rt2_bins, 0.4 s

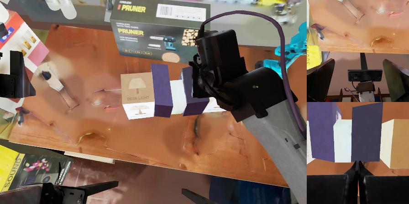R 371 -121 234, 62 13 -78, 21 -98 1, 0. L 275 354 296, 44 -2 -90, 0 -100 2, 87. Camera 115 -19 708, 37 4 -93, 11 -99 0

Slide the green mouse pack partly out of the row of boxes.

0 136 145 124 128 122 131 255 128 128 128 128 128 128 0
